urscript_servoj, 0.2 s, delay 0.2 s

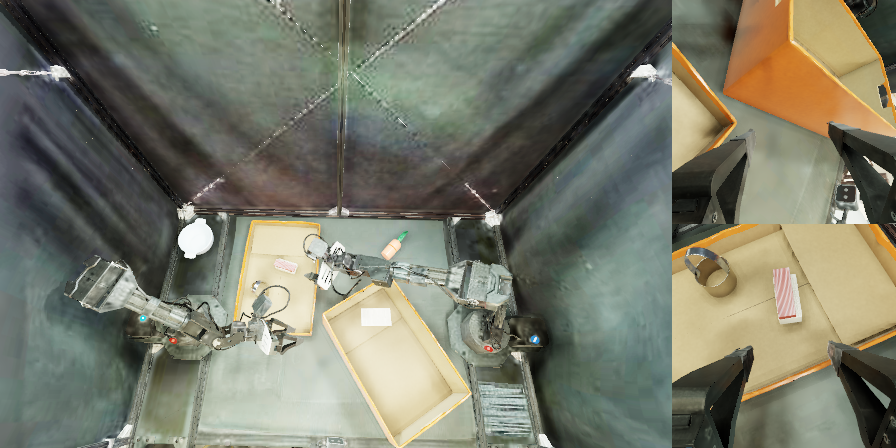R joints -19 21 7 4 15 1, 182 89 119, 21 70 -68, 93 -36 -8, 62. L joints -22 -21 64 -65 -29 -6, -35 119 139, 12 -88 -47, -54 -45 71, 61. Camera -167 4 1136, 45 1 -90, 2 -100 1
servoj([-0.3378, 0.3605, 0.1169, 0.0705, 0.2698, 0.0225]) # right
rq_move(0) # right
servoj([-0.3781, -0.3602, 1.1164, -1.1413, -0.5134, -0.1032]) # left
rq_move(2) # left

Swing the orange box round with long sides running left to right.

servoj([-0.3170, 0.2767, 0.1351, -0.0319, 0.3976, 0.1756]) # right
servoj([-0.2616, -0.4272, 1.0890, -1.0611, -0.3159, 0.0305]) # left
